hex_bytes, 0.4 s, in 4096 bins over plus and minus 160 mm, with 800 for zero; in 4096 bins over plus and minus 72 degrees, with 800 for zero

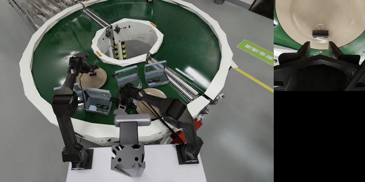R -110 819 385, -23 97 1, 93 22 -29, 22. L -349 779 663, -5 89 46, -99 3 -16, 38. Camera 877, -1 84 54, 100 2 0

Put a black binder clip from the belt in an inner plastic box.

83082A8688097EC7F1FFF8008008008008008008DE
